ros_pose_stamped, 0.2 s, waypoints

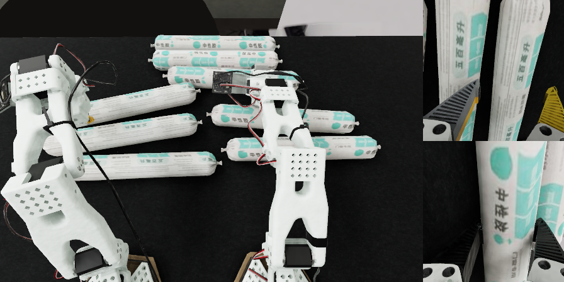R 377 -121 25, 62 0 -78, 78 -4 62, 38. L 276 204 70, 17 6 -98, 95 25 18, 50. Camera 31 -8 455, 43 -3 -90, -1 -100 2
right_pose: {position: {x: 0.3775, y: -0.1207, z: 0.0255}, orientation: {x: 0.679, y: 0.655, z: 0.238, w: 0.230}}
right_gripper: {position: 0.0376}
left_pose: {position: {x: 0.2765, y: 0.2038, z: 0.0702}, orientation: {x: 0.608, y: 0.789, z: 0.075, w: 0.050}}
left_gripper: {position: 0.0504}

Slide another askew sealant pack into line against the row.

right_pose: {position: {x: 0.3761, y: -0.0934, z: 0.0215}, orientation: {x: 0.675, y: 0.658, z: 0.242, w: 0.229}}
right_gripper: {position: 0.0250}
left_pose: {position: {x: 0.2764, y: 0.2036, z: 0.0700}, orientation: {x: 0.609, y: 0.788, z: 0.074, w: 0.049}}
left_gripper: {position: 0.0503}
